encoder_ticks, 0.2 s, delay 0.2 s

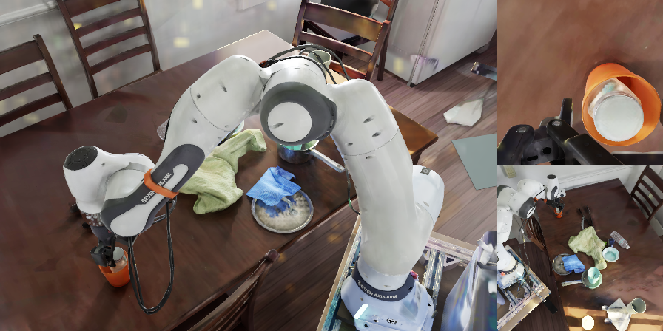R joints -7 35 26 -105 -20 135 21, 610 192 116, -2 -1 -100, -18 98 0, 74. Camera 63 586 1060, 29 -63 -72, -90 -43 1
1969,2441,2349,849,1815,3584,2282,74

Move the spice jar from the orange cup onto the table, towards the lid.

1976,2460,2345,861,1805,3607,2296,75
